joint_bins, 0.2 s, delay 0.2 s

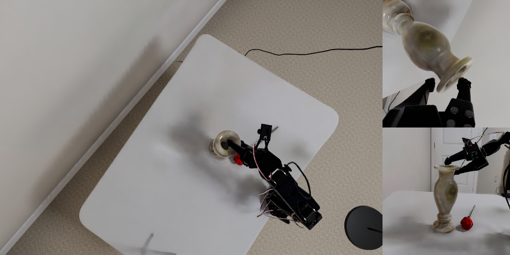R joints 5 -47 28 53 35, 232 -13 196, 81 -9 -57, 53 51 68, 32. Camera 261 136 975, 12 -12 -99, -74 -68 0

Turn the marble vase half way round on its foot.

128 128 129 126 129 37
